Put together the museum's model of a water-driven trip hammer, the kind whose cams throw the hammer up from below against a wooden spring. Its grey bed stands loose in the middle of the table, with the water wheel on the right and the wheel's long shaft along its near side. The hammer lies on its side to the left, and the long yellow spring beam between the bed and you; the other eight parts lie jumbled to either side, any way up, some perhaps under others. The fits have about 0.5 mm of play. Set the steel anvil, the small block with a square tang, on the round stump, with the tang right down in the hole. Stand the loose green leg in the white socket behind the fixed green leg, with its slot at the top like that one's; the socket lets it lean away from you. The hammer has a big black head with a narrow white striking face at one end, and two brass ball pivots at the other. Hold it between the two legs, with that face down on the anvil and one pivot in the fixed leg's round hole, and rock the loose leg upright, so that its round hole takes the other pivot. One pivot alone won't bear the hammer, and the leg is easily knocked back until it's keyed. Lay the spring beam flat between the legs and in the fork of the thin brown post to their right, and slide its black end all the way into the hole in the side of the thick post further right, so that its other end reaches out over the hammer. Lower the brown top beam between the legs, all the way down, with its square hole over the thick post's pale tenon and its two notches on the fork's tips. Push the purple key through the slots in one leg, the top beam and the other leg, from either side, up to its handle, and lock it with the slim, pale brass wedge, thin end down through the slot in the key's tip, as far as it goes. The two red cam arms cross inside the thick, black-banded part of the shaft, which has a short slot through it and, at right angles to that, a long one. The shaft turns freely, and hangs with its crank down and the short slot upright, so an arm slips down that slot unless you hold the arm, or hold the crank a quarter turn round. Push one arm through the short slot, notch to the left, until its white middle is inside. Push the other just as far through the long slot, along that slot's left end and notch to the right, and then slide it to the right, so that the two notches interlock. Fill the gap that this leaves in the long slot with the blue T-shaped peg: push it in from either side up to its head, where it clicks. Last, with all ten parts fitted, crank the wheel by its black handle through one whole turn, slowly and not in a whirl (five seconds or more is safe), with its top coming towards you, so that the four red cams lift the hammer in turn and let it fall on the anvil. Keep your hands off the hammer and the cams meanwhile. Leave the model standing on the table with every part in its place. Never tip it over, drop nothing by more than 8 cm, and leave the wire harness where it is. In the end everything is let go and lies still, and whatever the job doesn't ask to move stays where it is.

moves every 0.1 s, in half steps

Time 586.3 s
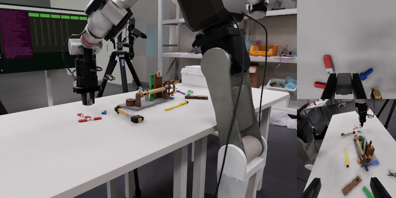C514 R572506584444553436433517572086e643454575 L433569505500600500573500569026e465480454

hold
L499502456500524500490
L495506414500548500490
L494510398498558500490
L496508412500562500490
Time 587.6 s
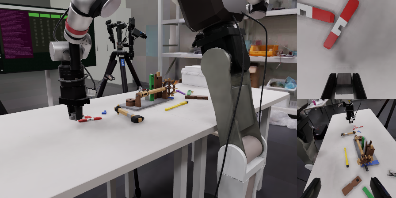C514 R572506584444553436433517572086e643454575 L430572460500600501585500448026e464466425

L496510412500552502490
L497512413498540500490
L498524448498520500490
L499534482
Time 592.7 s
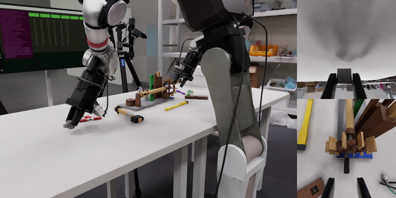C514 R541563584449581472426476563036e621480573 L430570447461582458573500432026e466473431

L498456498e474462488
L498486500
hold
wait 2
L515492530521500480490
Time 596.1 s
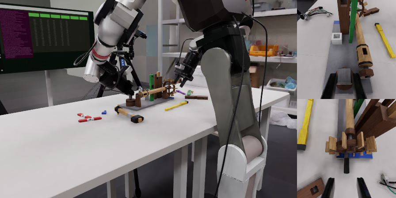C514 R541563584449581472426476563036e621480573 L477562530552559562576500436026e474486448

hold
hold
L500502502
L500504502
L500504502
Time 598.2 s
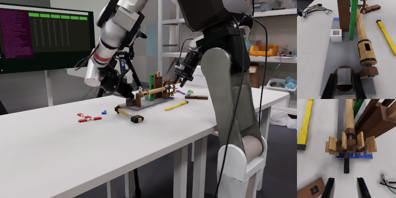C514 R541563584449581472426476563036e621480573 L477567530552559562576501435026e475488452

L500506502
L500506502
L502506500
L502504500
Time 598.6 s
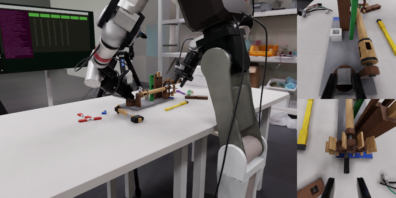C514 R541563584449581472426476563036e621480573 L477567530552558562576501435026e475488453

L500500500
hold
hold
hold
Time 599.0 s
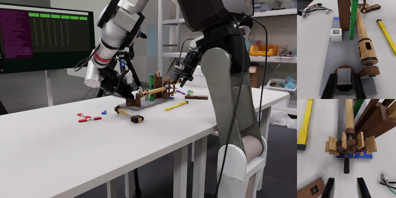C514 R541563584449581472426476563036e621480573 L477567530552558562576500435026e476488453

L500502500500500500514
L500500500500500500509
L500500500500500500506
hold
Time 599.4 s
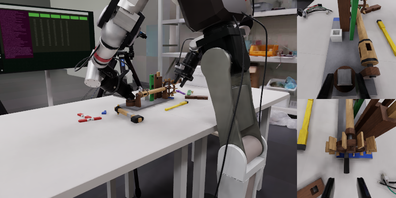C514 R541563584449581472426476563036e621480573 L477567531552558562576501435035e475488452

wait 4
L490480487
L480458475
L460460454495502509500
L450472441491506518500
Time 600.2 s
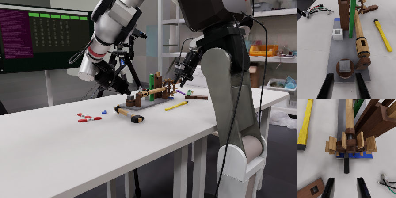C514 R541563584449581472426476563036e621480573 L472561524550562560576502435035e472484445

L436490425481510531505
L430500416474514541505
L428508412470518543500
L430510412468520543500
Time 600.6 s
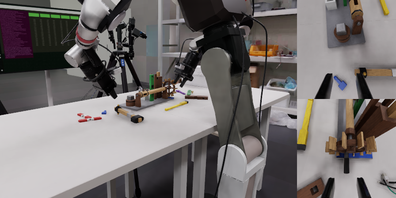C514 R541563584449581472426476563036e621480573 L456561507534584542567509426039e465474435

L428514414468520543500
L428518414466522542500
L430526416465522538500
L431530420467522536500
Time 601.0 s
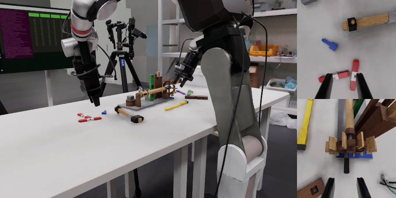C514 R541563584449581472426476563036e621480573 L441566489511598516552508415039e460467433

L438540425470516527500
L443544432475514522500
L468526464488508512500
L493508491
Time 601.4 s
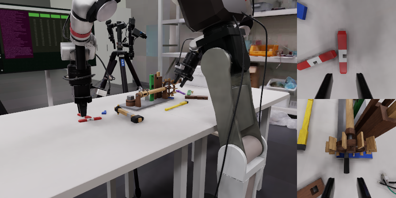C514 R541563584449581472426476563036e621480573 L432572478499600501544502410039e460468435

hold
hold
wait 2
L500512502500500498489
L500522502500500498489
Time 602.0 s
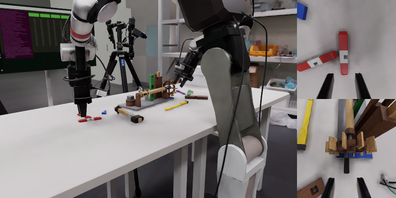C514 R541563584449581472426476563036e621480573 L432574479500600501544502410032e460469436

L500526502500500500493
L500528502
L500522500
L502516500
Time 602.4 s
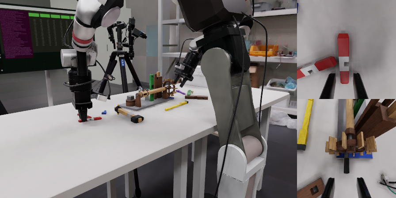C514 R541563584449581472426476563036e621480573 L432579479499600502544502410029e461472439

L500508500
hold
L500500498500500500478
L500500498500500500478
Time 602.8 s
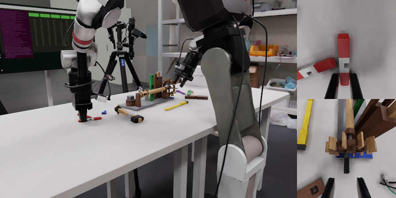C514 R541563584449581472426476563036e621480573 L432579479499600502544502410017e462473440

L500500500500500500489
L500500500500500500492
L500500498500500500493
L500500498500500500492
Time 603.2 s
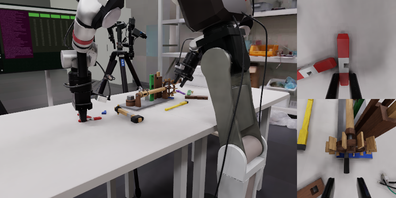C514 R541563584449581472426476563036e621480573 L432579479499600502544502410015e461473439

L500488500
L502476500
L500452498
L500436498
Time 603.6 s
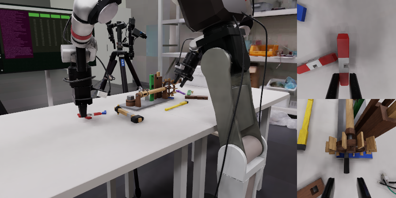C514 R541563584449581472426476563036e621480573 L432572479499600502544502410015e460469436

L498456500
L500488500
hold
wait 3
R487520494500500500491
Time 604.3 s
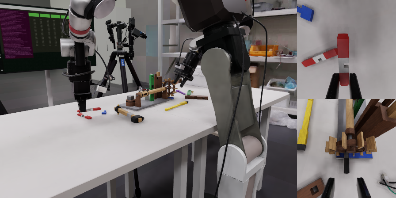C514 R541564584449581472426476563035e620480572 L432569479499600502544502410015e459466434

R472540488500500500491
R467542483498500500495
R472534486
R478530489
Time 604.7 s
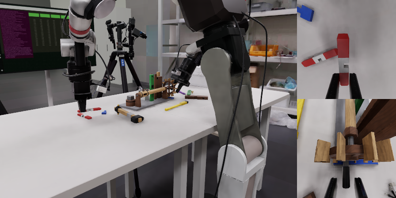C514 R535571581449581472426476563028e613485571 L432569479499600502544502410015e459466434

R480528491
R489516494
R495504497
hold
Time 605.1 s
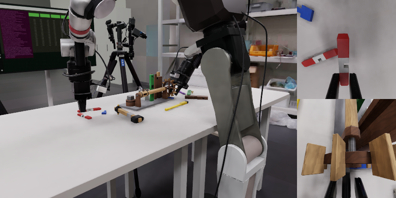C514 R534574580449581472426476563028e610486570 L432569479499600502544502410015e459466434

hold
R498500500500500500481 L511466520498516500490
R498500500500500500481 L523432543498530500490
R498500500500500500490 L533432572502538500490
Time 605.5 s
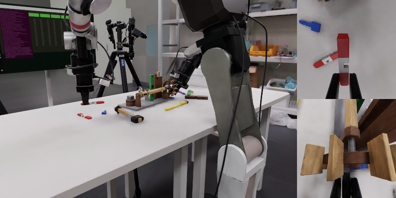C514 R533574580449581472426476563015e610486570 L436561484500600501531500405015e457463435

R500500500500500500495 L541450583502540500490
R500500500500500500495 L546466590500538500490
R500500500500500500495 L547474594500536502490
R505500495500500500505 L550480597502536502490
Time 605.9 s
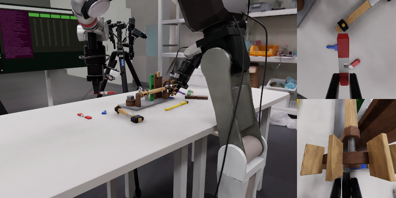C514 R533574580449581472426476563015e611486570 L445554502500600500505500400015e454465444

R513498490 L550484597502538500490
R516496485 L552490597500538500490
R516494485 L549494596500534502490
R514492488 L549500596502534502490
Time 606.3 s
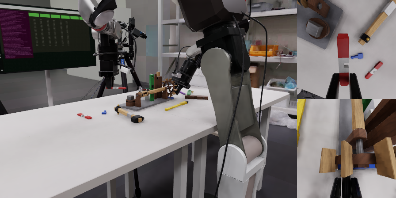C514 R536573578449581472426476563015e614486569 L456553521500600500479501402015e455470459

R512490488 L547502594500536500490
R512486488 L547508594500536500490e513500599
R511486490 L547512596500536502490e518494600
R509484491 L544522590500540502490
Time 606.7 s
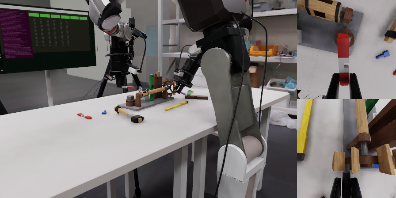C514 R539571576449581472426476563015e618484568 L466556540501600500454500411015e460471478

R509482493 L546530590502542500490
R507480493 L536538559500534500490
R505480495 L527540532500524502490
R502480498 L518526501500512502490
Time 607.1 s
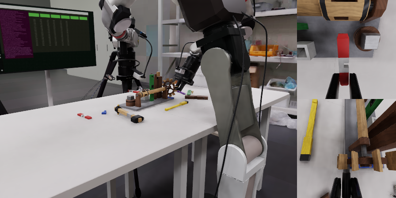C514 R540567575449581472426476563015e621482568 L473563550501600500436501423015e467474490

R502478498 L519506491
R500486500 L511500490
R498494500 L503500495
hold
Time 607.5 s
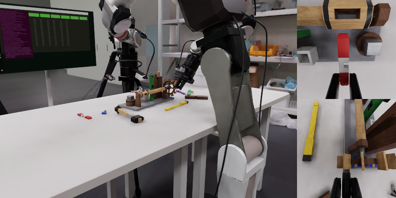C514 R540565575449581472426476563015e622481569 L475563549501600501435501424015e468474489

hold
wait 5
L500500498
L502500498
L503500495498498502490
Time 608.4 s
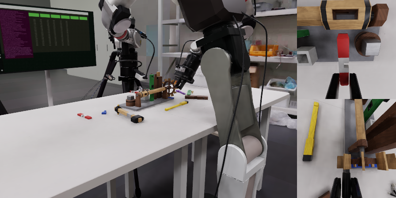C514 R540565575449581472426476563015e622481569 L475563548500600500435500424015e467474489

L505500495
L508500497
L508500497
L506500497
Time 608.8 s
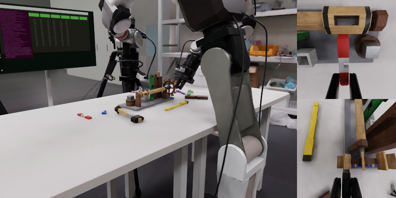C514 R540565575449581472426476563015e622481569 L476563548499600500436500423015e467474489

Le492490503
L504500497e490490504
L502498500
L506500499
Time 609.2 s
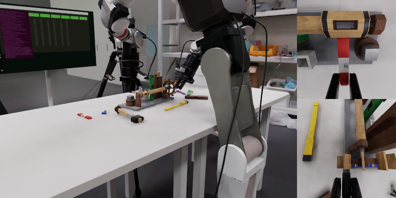C514 R540565575449581472426476563015e622481569 L477563547499600500436499423015e466473489

L506500499
L506500497
L504500497
L505500495
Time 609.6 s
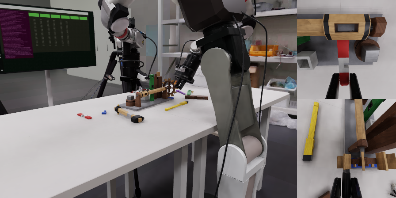C514 R540565575449581472426476563015e622481569 L478563546499600500436499423015e466473489

L505500495
L505500495
L506500497e492492501
L506500497e492490501
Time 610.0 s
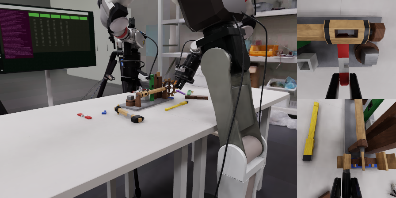C514 R540565575449581472426476563015e622481569 L479563546499600500436499423015e466473488

L504500497
L506500497
L506500497
L505500495
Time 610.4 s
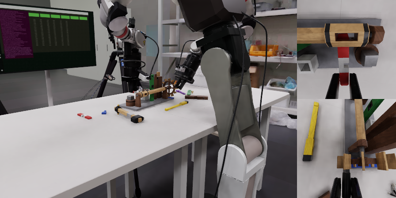C514 R540565575449581472426476563015e622481569 L479563545499600500436499423015e465473488

L505500495
L505500495
L506500497
L504500497
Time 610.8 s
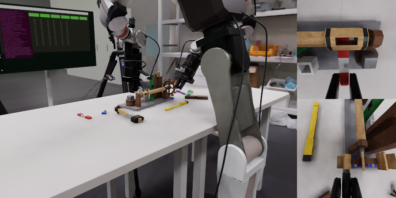C514 R540565575449581472426476563015e622481569 L480563544499600500436499423015e465473488

L506500497
L505500495
L505500495e492492501
L506500497e492490503
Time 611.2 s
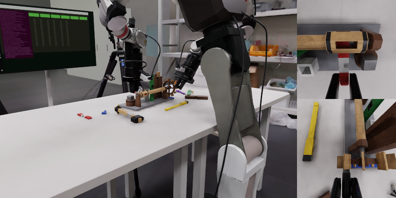C514 R540565575449581472426476563015e622481569 L481563543499600500436499423015e464472488

L506500497
L506500497
L506500497
L505500495
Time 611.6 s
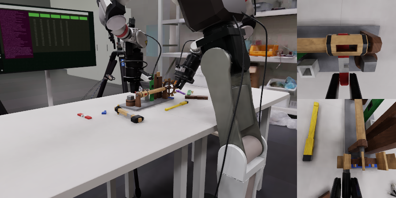C514 R540565575449581472426476563015e622481569 L482563543499600500436499423015e464472488

L505500495
L505500495
L506500497
L506500497
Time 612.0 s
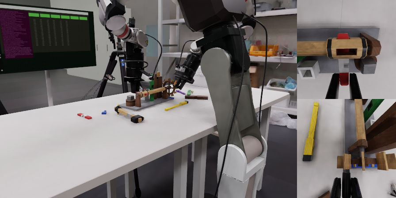C514 R540565575449581472426476563015e622481569 L483563542499600500436499423015e464472487

L505500495
L505500495
L506500497
L506500497
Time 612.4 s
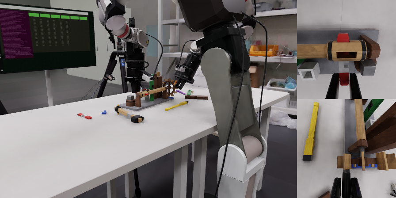C514 R540565575449581472426476563015e622481569 L484563541499600500436499423015e464472487

L505500495
L505500495
L505500495e494492503
L506500497e494492503
